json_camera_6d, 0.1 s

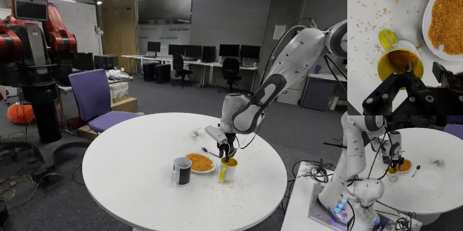R 258 219 979, -4 92 38, -38 -37 85, 42. Camera 659, 3 -92 -38
{"arm": {"position": [0.258, 0.219, 0.979], "rotation": [-0.924, 0.110, -0.366, -0.380, -0.370, 0.848], "gripper": 0.042}}

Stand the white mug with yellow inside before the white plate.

{"arm": {"position": [0.264, 0.178, 0.960], "rotation": [-0.924, 0.119, -0.362, -0.380, -0.366, 0.850], "gripper": 0.045}}
